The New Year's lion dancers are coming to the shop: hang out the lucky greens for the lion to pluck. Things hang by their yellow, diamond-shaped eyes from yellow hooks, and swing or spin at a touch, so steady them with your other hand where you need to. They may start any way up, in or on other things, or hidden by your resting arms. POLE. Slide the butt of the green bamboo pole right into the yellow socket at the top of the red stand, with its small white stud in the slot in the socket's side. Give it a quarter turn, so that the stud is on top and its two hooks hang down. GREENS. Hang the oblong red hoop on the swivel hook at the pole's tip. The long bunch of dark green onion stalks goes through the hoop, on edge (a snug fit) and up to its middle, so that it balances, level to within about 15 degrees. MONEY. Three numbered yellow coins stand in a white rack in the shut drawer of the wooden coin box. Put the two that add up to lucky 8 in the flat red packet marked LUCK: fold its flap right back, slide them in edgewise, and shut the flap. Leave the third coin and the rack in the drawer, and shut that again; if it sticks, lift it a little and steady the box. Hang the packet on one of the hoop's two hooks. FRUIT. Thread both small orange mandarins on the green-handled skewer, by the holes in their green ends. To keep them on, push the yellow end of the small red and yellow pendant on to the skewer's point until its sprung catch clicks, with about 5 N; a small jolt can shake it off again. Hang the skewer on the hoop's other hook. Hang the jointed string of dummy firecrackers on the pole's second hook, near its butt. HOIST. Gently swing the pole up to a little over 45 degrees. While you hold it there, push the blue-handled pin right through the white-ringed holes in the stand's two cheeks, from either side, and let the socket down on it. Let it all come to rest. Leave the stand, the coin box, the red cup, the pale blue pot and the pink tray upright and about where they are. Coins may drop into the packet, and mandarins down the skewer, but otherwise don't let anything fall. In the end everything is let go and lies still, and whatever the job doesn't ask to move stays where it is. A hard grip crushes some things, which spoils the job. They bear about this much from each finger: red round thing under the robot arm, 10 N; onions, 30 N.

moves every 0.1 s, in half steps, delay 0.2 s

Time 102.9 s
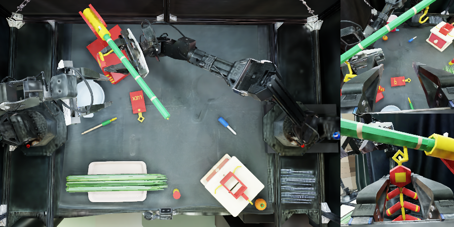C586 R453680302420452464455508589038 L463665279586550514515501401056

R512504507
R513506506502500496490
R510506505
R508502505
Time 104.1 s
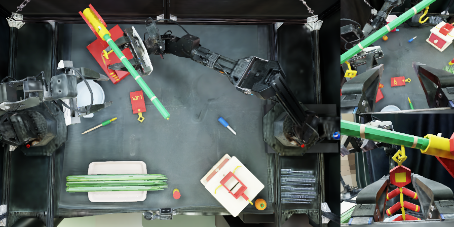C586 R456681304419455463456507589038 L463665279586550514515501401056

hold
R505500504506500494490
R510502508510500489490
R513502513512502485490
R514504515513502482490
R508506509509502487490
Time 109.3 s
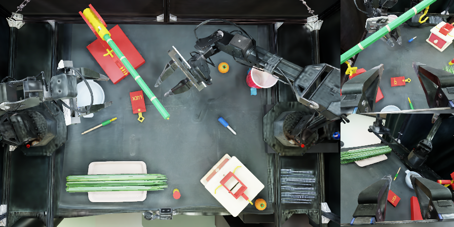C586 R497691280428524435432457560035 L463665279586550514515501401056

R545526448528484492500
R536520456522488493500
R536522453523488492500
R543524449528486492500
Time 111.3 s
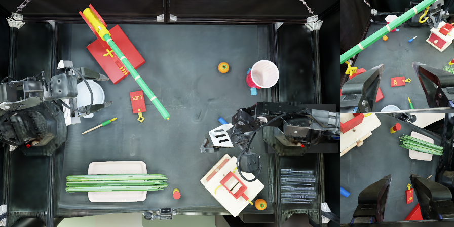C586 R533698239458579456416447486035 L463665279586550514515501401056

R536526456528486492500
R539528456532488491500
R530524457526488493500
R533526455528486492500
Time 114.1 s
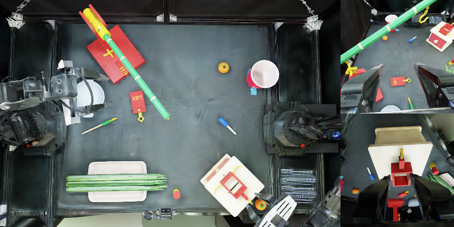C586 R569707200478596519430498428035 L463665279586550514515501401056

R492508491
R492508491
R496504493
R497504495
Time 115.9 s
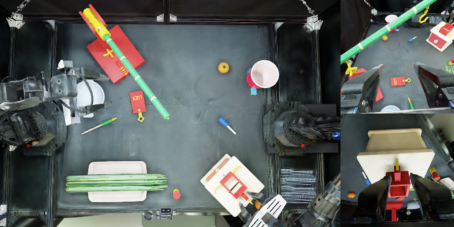C586 R566717199477595520431498428035 L463665279586550514515501401056

R496526517
R498520515
R501514513
R501512513
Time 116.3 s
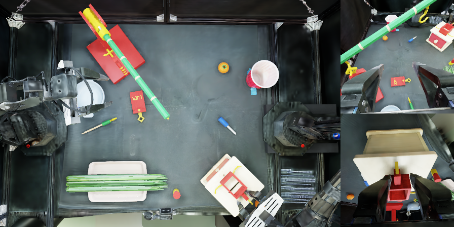C586 R565719199477595520431498428035 L463665279586550514515501401056

R501510513
R503508512
R501508513
R502504511
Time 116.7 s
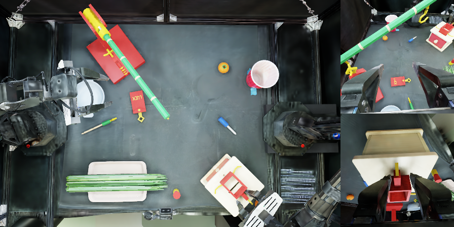C586 R565720200477595521431499428035 L463665279586550514515501401056

R500502507
R500502504
hold
hold
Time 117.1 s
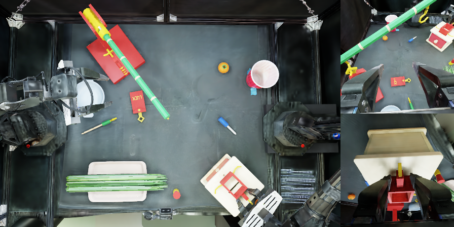C586 R565721201477595522430500428035 L463665279586550514515501401056

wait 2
R500500500501500502466
R502500499501500502466
R501500497500500500480
R501500497500498500490
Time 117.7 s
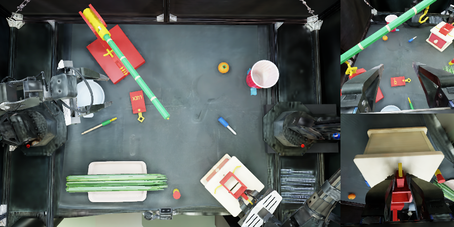C586 R565721201477595522430500429011 L463665279586550514515501401056

R502500499500500500490
R502500499500500500490
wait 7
R500466500
R499434498
R489408502489506502490
R480400506481510500490
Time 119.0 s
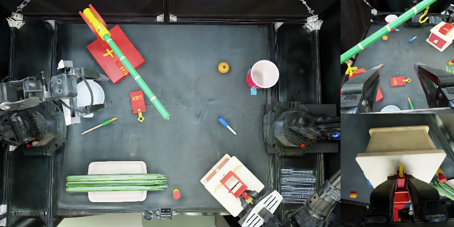C586 R566717202478595524429501429012 L463665279586550514515501401056

R466422517471520499490
R457444525467528500490
R453460527462530500490
R453464527462530500490
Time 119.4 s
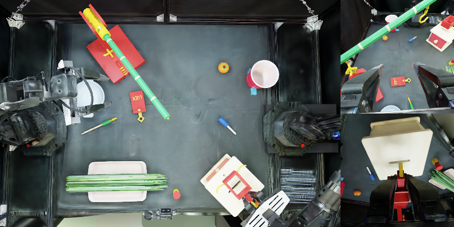C586 R562705205481597514422494437012 L463665279586550514515501401056

R455466529461530499490
R458470531461530499490
R459474533463530498490
R460474530464530499490
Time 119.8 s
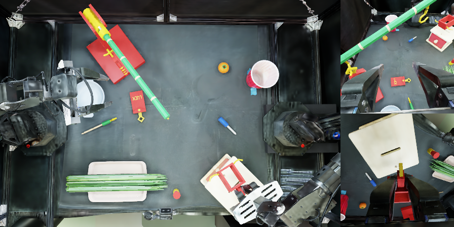C586 R555700210483598495412482455012 L463665279586550514515501401056

R458472531464530499490
R458472531463530498490
R458472531463532498490
R458472531463532498490
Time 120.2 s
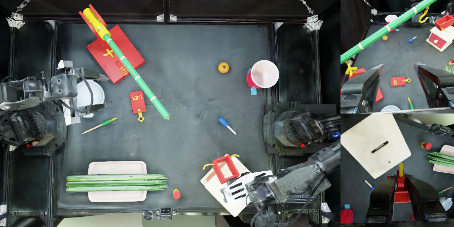C586 R548696215482596477406476476012 L463665279586550514515501401056

R457470530462530500490
R457470530462532500490
R456470531461532499490
R457470530461532499490
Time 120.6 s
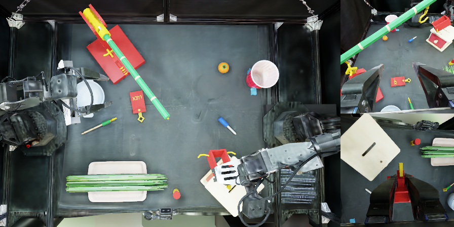C586 R542691221478589461403476500012 L463665279586550514515501401056

R457468532461532499490
R454470532461532499490
R454470532463532498490
R454470532464530499490
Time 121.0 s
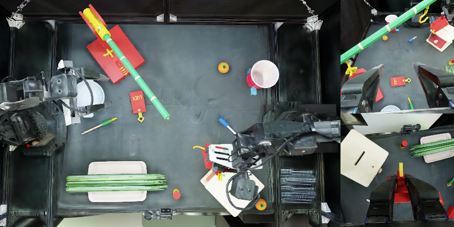C586 R535687227470580447405480523012 L463665279586550514515501401056

R454468532462530500490
R452464533462532500490
R452464533462532500490
R451464534462532500490
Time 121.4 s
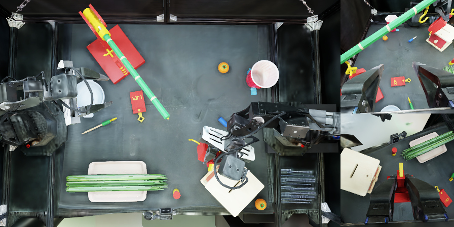C586 R528683232461568438411488543012 L463665279586550514515501401056

R452464536461532499490
R450464537461534499490
R451464538462534500490
R451462538462534500490
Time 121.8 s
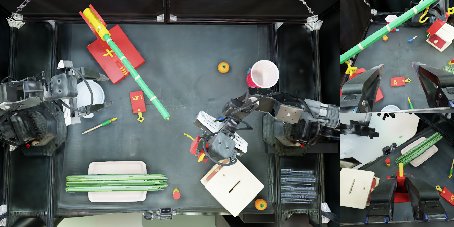C586 R521679237451555433420502560012 L463665279586550514515501401056

R451464538462534500490
R453466537461532499490
R455468538464530499490
R460474538469528501490
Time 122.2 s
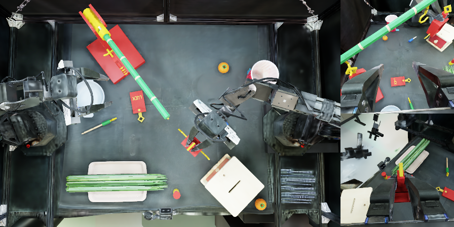C586 R513673243437540433434519573012 L463665279586550514515501401056

R465476534474524500490
R477484524484516501490
R482492521489508502490
R483496522494504502490
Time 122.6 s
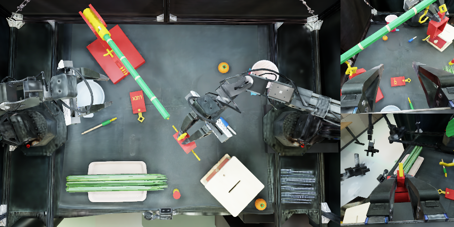C586 R508671247431532436442528577012 L463665279586550514515501401056

R485496524497504502490
R483490525498504504490
R483486522499504506490
R482486524499504506490
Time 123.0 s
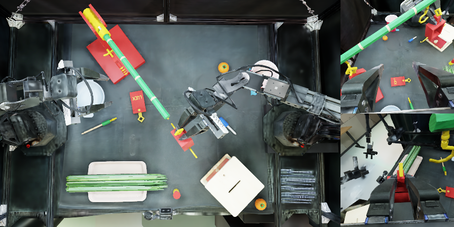C586 R507673250430532436444531577011 L463665279586550514515501401056

R481484522500502507490
R485484517500502507490
R490482514500502507490
R492480510499502506490
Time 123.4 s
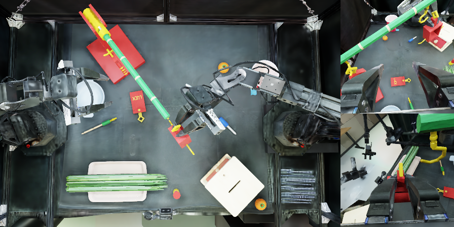C586 R505673252430532436444532577011 L463665279586550514515501401056

R494482509499502506490
R494482509499502506490
R492482510499502506490
R494484509
R498490504
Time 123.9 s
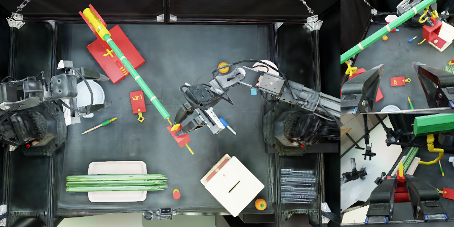C586 R504672253429530436444531577011 L463665279586550514515501401056

hold
hold
hold
hold
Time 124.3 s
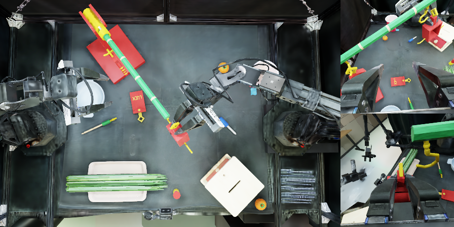C586 R504671253429530436444531577011 L463665279586550514515501401056

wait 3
R494500506
R489500509
R490500511
R490500511502498499490
R489498512
R489502512
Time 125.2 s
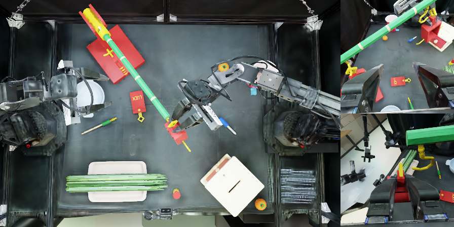C586 R502670255429529436444530577011 L463665279586550514515501401056

R493502507
R498502504
hold
hold
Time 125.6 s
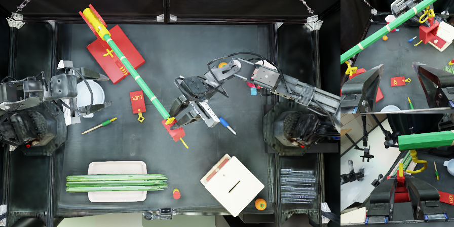C586 R501670256429530436443529577011 L463665279586550514515501401056

hold
hold
hold
hold
R498504501501498497490
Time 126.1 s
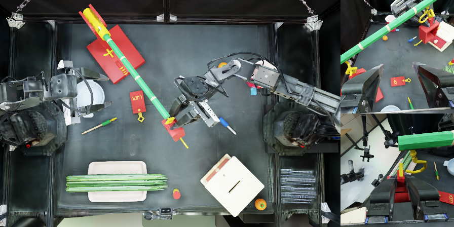C586 R501670256429530436443530577011 L463665279586550514515501401056

R498506504500498496490
R496508505
R495508508
R494510509
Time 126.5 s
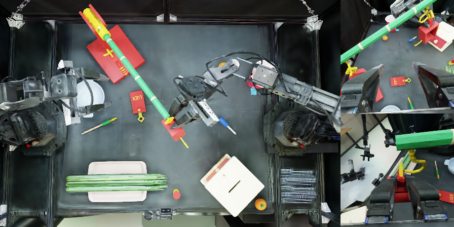C586 R500671257430531435443531576011 L463665279586550514515501401056

R492510510503500501490
R494508509
R494508509505498504490
R493508512505498504490
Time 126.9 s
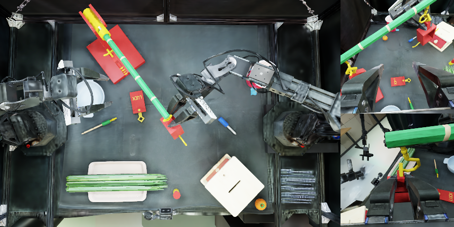C586 R499673258430532436444532576011 L463665279586550514515501401056

R494506509
R496504505
hold
hold
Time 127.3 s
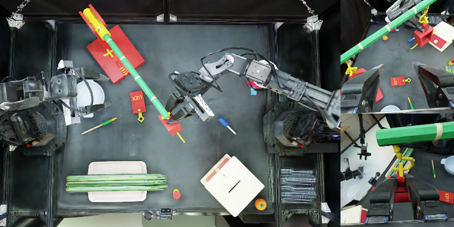C586 R498674260430532436443530577011 L463665279586550514515501401056

hold
hold
hold
hold
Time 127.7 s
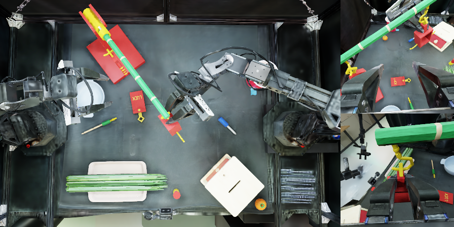C586 R498674260430532436443529577011 L463665279586550514515501401056

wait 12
R497502507511500510490
R491504513524500518490
R491506513527500520490
R494508513526500519490
R499506506516500514490
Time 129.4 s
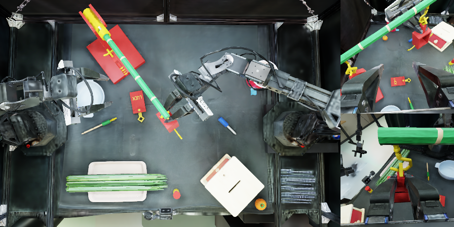C586 R496674262428533439440514579011 L463665279586550514515501401056

R501504502511506510490
R503506501510510508490
R504504495508516505490
R505504492503522501490
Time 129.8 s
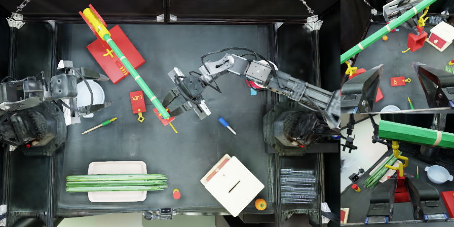C586 R495675265423532445442501582011 L463665279586550514515501401056

R504504491500524500490
R505502492499526498490
R505504492498526497490
R505504492499526498490
